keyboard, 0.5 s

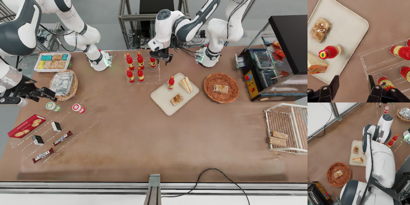R 37 780 622, 0 100 -4, -95 1 31, 55. Camera 1067, -3 93 37, 100 3 0

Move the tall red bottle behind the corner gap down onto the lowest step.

> a42 r11 w81
